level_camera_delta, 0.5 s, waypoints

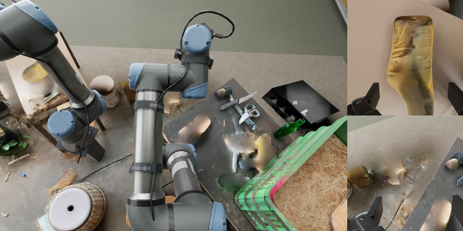R 148 679 522, 15 89 44, 95 -1 -30, 87. L -672 974 754, 27 95 -14, 72 -29 -63, 88. Camera 1086, 9 92 38, 99 -10 0

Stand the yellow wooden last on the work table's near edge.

L517589487499503499500
